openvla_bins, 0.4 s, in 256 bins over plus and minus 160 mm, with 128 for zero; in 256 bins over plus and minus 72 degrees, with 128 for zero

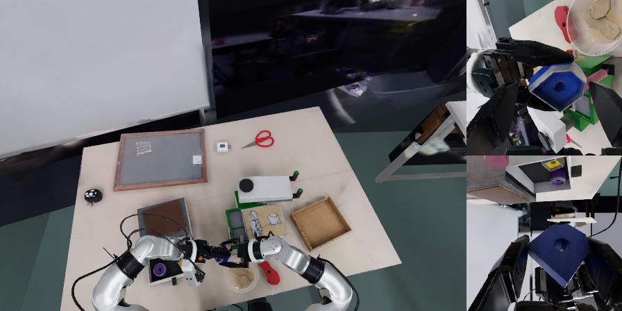R -30 300 839, -88 24 40, 0 87 -50, 52. L -39 296 823, 78 30 55, -62 32 71, 68. Camera 1067, 1 -50 -87

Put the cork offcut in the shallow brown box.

128 128 128 128 128 128 111 131 129 130 128 128 128 213
